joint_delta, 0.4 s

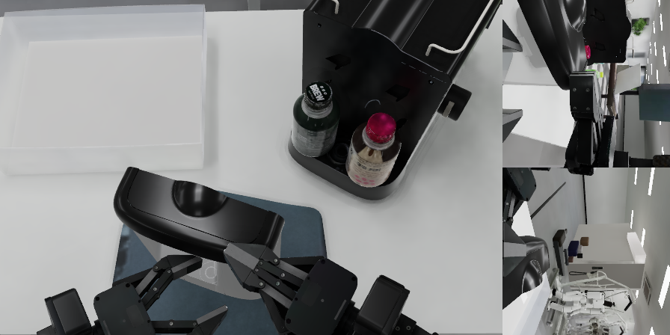R joints 22 -30 28 -128 -12 2 20, 306 30 248, 52 85 0, 85 -52 0, 0. L joints 35 32 -8 -126 13 0 -36, 289 70 181, 47 -87 -17, -88 -47 -1, 59. Camera 130 -9 843, 42 4 -90, 0 -100 -4

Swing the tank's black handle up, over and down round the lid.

R507493495490496504499500 L517506512492506494499499
